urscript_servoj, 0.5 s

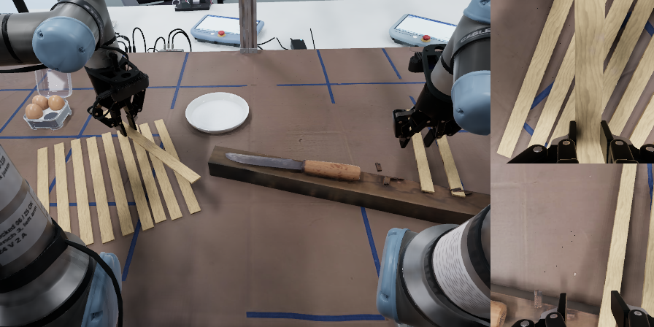R joints 72 -111 143 -137 -88 -17, 371 -342 129, 24 -4 -97, -2 -100 3, 46. L joints -84 -93 -122 -54 90 -222, 455 288 106, -1 0 -100, -75 67 1, 23. Camera -149 -14 601, 70 3 -71, 2 -100 -3
servoj([1.2587, -1.9382, 2.5020, -2.3997, -1.5313, -0.2997]) # right
rq_move(121) # right
servoj([-1.4671, -1.6257, -2.1363, -0.9449, 1.5735, -3.8790]) # left
rq_move(187) # left

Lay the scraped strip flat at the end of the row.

servoj([1.1200, -1.8520, 2.6292, -2.6602, -1.5087, -0.1768]) # right
servoj([-1.0164, -1.4990, -2.2694, -0.9352, 1.5677, -3.1674]) # left
rq_move(255) # left
